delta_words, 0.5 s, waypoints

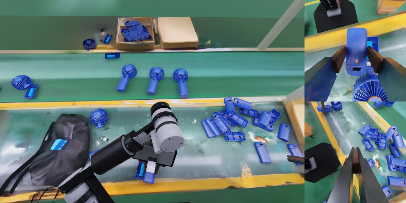R 457 464 62, -56 77 30, 47 0 88, 0. L 8 603 42, -8 91 -42, -98 1 20, 39. Camera 659, 2 87 50, 100 -2 0

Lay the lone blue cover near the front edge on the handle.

R right 0 tipaway 0 L left 24 down 6 away 7 tipaway 0 close 11
